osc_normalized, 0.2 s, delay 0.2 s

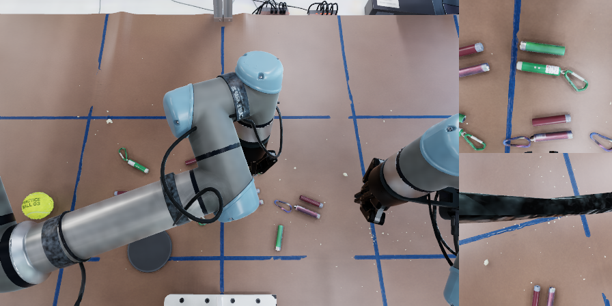R 314 -306 172, 0 0 -100, -96 27 0, 7. L 380 -62 109, -30 4 -95, 9 -99 -7, 22. Camera 186 -20 795, 35 -1 -94, -2 -100 1

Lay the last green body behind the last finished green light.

[0.000, 0.000, 0.000, 0.000, 0.000, 0.000, 1.00, -0.212, -0.119, -0.072, -0.024, 0.049, -0.107, 0.48]
